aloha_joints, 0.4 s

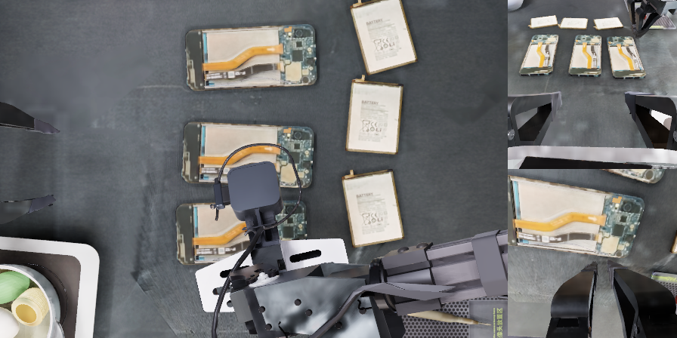R joints 16 29 -2 -4 65 97, -115 -27 40, 8 -1 -100, 22 -98 3, 9. L joints -2 -42 83 -8 -12 10, -5 212 110, 0 -87 -50, -100 0 -1, 63. Camera -26 -17 865, 2 2 -100, 0 -100 -2
[-0.033, -0.731, 1.456, -0.144, -0.206, 0.166, 1.00, 0.283, 0.503, -0.030, -0.072, 1.141, 1.686, 0.14]

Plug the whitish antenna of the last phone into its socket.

[-0.033, -0.731, 1.456, -0.144, -0.206, 0.166, 1.00, 0.284, 0.309, 0.146, -0.056, 1.154, 1.674, 0.99]
